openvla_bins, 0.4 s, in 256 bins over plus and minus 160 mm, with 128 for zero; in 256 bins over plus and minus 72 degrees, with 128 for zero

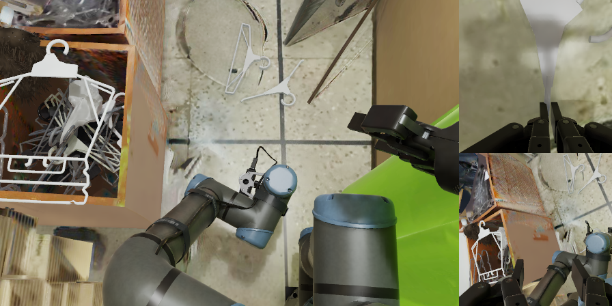R 173 -25 497, -44 -23 87, 75 43 50, 50. L 125 148 1208, 3 28 96, 33 -91 26, 6. Camera 1211, -2 -30 -95

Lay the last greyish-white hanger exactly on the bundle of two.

128 128 128 128 128 128 146 127 121 103 128 128 128 0
